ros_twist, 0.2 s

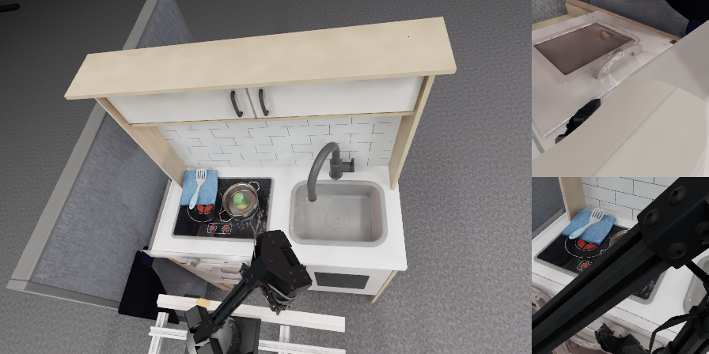R 168 -27 -66, 48 63 -61, -2 70 71, 52. Camera 6 -251 764, 47 23 -85, 13 -97 -19

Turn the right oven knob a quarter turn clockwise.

twist: {linear: {x: -0.071, y: -0.002, z: 0.034}, angular: {x: 0.12, y: 0.42, z: 0.39}}
gripper: {position: 0.052}
